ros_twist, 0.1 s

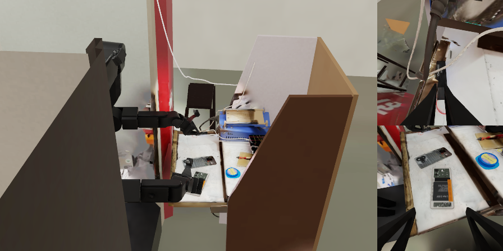R 409 -190 89, 16 75 -64, 98 -21 -1, 90. L 403 294 14, 70 25 -67, 34 -94 0, 13. Camera 533 -1490 1285, -8 82 -56, 100 10 0

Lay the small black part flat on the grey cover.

right_twist: {linear: {x: 0.000, y: 0.000, z: 0.000}, angular: {x: 0.00, y: 0.00, z: 0.00}}
right_gripper: {position: 0.090}
left_twist: {linear: {x: -0.041, y: -0.056, z: 0.009}, angular: {x: -0.02, y: 0.02, z: 0.00}}
left_gripper: {position: 0.006}
